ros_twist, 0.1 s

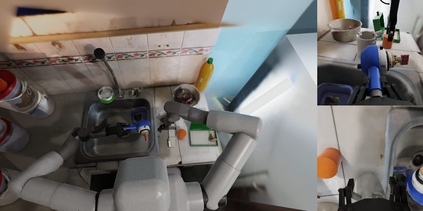R 349 -100 275, -3 10 -99, -4 99 10, 71. L 381 129 280, 17 -96 -25, -98 -20 10, 24. Camera 42 -45 1238, 45 -2 -89, -8 -100 -2

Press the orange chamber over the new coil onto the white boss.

right_twist: {linear: {x: -0.040, y: -0.283, z: -0.089}, angular: {x: -0.31, y: -0.03, z: -0.34}}
right_gripper: {position: 0.072}
left_twist: {linear: {x: 0.000, y: 0.000, z: 0.000}, angular: {x: 0.00, y: 0.00, z: 0.00}}
left_gripper: {position: 0.000}
